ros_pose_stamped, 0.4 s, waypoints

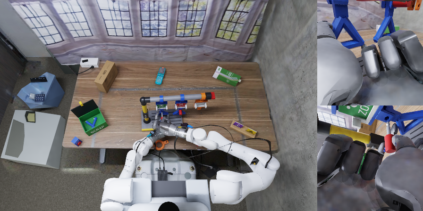R 434 29 180, 88 19 -44, 8 -96 -26, 15, tips -49 -148 236, -47 -173 236, -21 -141 139, -5 -146 136, 10 -155 126. L 498 21 121, 86 -26 44, 5 -81 -59, 70, tips -55 124 231, -56 209 230, -19 148 133, 3 148 132, 18 157 122. Camera -38 34 1387, 43 1 -90, -1 -100 -2
right_pose: {position: {x: 0.4344, y: 0.0294, z: 0.1800}, orientation: {x: -0.847, y: 0.033, z: -0.514, w: 0.132}}
right_gripper: {position: 0.0153}
right_thumb: {thumb_x: -0.0488, thumb_y: -0.1483, thumb_z: 0.2359}
right_index: {index_x: -0.0470, index_y: -0.1731, index_z: 0.2359}
right_middle: {middle_x: -0.0212, middle_y: -0.1412, middle_z: 0.1386}
right_ring: {ring_x: -0.0055, ring_y: -0.1461, ring_z: 0.1360}
right_little: {little_x: 0.0097, little_y: -0.1554, little_z: 0.1261}
left_pose: {position: {x: 0.4977, y: 0.0214, z: 0.1207}, orientation: {x: -0.465, y: 0.255, z: -0.829, w: 0.174}}
left_gripper: {position: 0.0702}
left_thumb: {thumb_x: -0.0549, thumb_y: 0.1238, thumb_z: 0.2305}
left_index: {index_x: -0.0564, index_y: 0.2090, index_z: 0.2300}
left_middle: {middle_x: -0.0190, middle_y: 0.1478, middle_z: 0.1332}
left_ring: {ring_x: 0.0026, ring_y: 0.1482, ring_z: 0.1321}
left_little: {little_x: 0.0184, little_y: 0.1567, little_z: 0.1216}

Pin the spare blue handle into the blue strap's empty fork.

right_pose: {position: {x: 0.4345, y: 0.0293, z: 0.1800}, orientation: {x: -0.847, y: 0.034, z: -0.515, w: 0.132}}
right_gripper: {position: 0.0000}
right_thumb: {thumb_x: -0.0488, thumb_y: -0.1480, thumb_z: 0.2361}
right_index: {index_x: -0.0471, index_y: -0.1732, index_z: 0.2360}
left_pose: {position: {x: 0.4977, y: 0.0226, z: 0.1244}, orientation: {x: -0.468, y: 0.253, z: -0.829, w: 0.175}}
left_gripper: {position: 0.0274}
left_thumb: {thumb_x: -0.0549, thumb_y: 0.1237, thumb_z: 0.2305}
